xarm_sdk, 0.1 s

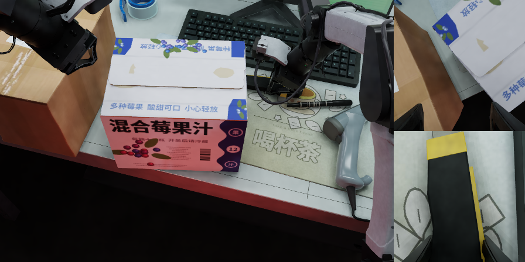R 474 -221 16, 15 42 -90, 94 -34 0, 39. L 344 150 292, 45 -23 -86, -69 -71 -17, 56. Camera -121 -6 751, 54 -3 -84, -6 -100 0
right.set_servo_cartesian([474.5, -220.7, 16.2, 179.7, -26.3, 70.2])
right.set_gripper_position(337)
left.set_servo_cartesian([343.6, 150.2, 292.2, -169.1, -28.3, -49.4])
left.set_gripper_position(483)

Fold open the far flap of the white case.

right.set_servo_cartesian([473.9, -217.6, 12.1, 181.0, -27.0, 70.2])
right.set_gripper_position(0)
left.set_servo_cartesian([342.6, 122.2, 286.2, -160.7, -20.4, -62.9])
left.set_gripper_position(469)
